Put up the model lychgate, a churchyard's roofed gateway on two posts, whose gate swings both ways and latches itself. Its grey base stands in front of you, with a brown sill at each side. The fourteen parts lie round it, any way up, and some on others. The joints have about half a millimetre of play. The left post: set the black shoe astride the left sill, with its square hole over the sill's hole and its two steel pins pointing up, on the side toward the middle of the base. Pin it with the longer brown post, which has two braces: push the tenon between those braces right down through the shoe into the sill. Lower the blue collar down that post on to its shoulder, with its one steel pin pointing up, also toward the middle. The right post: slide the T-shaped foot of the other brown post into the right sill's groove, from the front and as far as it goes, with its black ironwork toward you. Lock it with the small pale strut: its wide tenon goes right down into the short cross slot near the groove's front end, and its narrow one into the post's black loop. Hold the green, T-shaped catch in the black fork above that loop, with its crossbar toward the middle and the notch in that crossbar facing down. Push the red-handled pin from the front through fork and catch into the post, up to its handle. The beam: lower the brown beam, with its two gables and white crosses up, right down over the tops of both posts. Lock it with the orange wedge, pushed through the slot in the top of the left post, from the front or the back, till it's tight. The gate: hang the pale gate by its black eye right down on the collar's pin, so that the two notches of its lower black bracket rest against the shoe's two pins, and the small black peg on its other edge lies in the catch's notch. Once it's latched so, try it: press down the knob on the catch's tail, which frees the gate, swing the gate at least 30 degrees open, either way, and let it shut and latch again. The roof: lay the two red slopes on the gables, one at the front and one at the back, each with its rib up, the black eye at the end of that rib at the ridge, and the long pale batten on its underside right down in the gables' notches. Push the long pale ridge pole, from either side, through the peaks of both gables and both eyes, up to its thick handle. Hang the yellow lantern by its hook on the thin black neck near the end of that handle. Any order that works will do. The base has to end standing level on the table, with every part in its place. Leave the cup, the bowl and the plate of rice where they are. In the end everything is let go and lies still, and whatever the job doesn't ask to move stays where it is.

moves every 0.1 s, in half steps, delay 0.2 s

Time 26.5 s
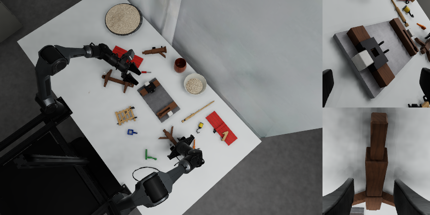C576 R520780274467587538424499435045 L472765360574551456495439421100

R490512509
R492512509
R494508508
R495504506
R495504503
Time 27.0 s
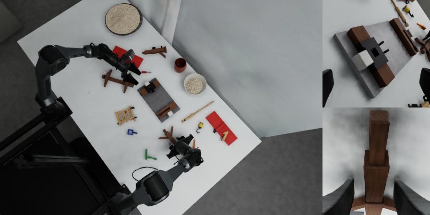C576 R519782275467587538423499436045 L472765360574551456495439421100

R495504503
R495504503
R495504503
R495504503
R496504502
R497504500
R497504500
hold
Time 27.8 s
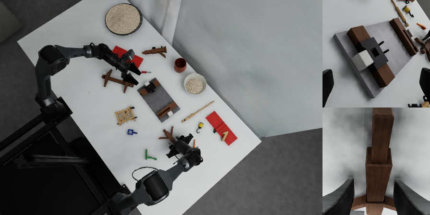C576 R519782276467587538424499436045 L472765360574551456495439421100

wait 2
R498502499499500502460
R498502499499498502460
R498502496499500502470
R498502496499500502483
R498502496499500502483
R498502496499500502483
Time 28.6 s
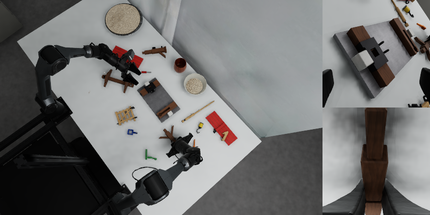C576 R519782277467586538424500435018 L472765360574551456495439421100

R498502496
R498502496
R498502496
R498502496
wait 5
R498496499
R498490499
R501486498
R504480501
R506460502
R508438506
R515420528514492486490
